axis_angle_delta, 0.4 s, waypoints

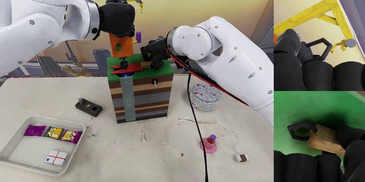R 573 -48 288, -5 42 -90, -99 -13 0, 14, tips -25 -131 204, -15 -145 199, -30 -119 117, -5 -123 123, 0 -119 94. L 566 43 463, 88 12 -46, 14 -99 0, 25, tips -4 122 219, 1 151 206, -11 112 130, -3 124 111, 16 121 105. Camera 71 -10 673, 69 2 -72, -2 -100 -4

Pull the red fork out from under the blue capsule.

right position: 0.7 -5.8 0.3; rotation: 0.04 0.59 -0.81 0.2; gripper: 0.0; thumb: 0.0 0.0 0.0; middle: 0.0 0.0 0.0; little: 0.0 0.0 0.0
left position: 0.0 0.0 0.0; rotation: -0.95 0.30 -0.12 0.2; gripper: 0.0; thumb: 0.0 0.0 0.0; index: 0.0 0.0 0.0
